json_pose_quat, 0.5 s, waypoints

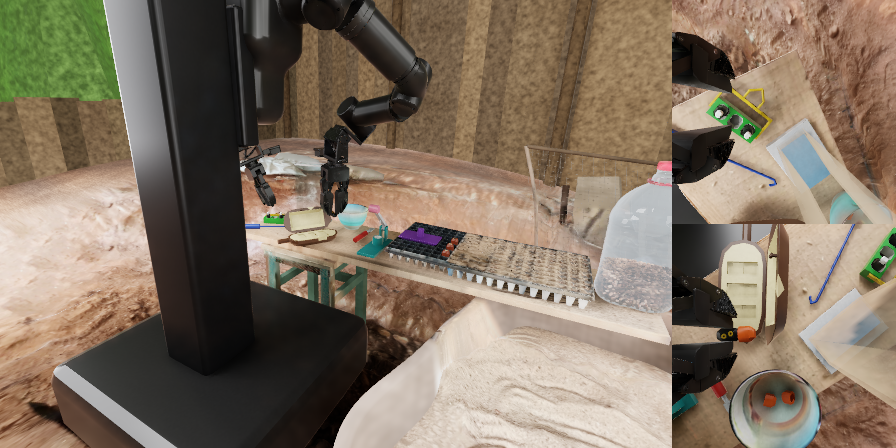R 301 -50 94, 4 8 -100, 84 -55 -1, 16. L 327 256 70, 18 -31 -93, -49 -85 19, 41. Camera -701 -649 447, 82 48 -32, 51 -86 0
{"right": {"position": [0.301, -0.050, 0.094], "rotation": [0.024, -0.879, -0.475, -0.037], "gripper": 0.016}, "left": {"position": [0.327, 0.256, 0.070], "rotation": [0.131, 0.954, -0.237, 0.128], "gripper": 0.041}}

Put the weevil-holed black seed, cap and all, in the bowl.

{"right": {"position": [0.408, -0.062, 0.116], "rotation": [0.051, -0.862, -0.497, -0.088], "gripper": 0.000}, "left": {"position": [0.345, 0.254, 0.071], "rotation": [0.092, 0.992, -0.079, 0.042], "gripper": 0.042}}
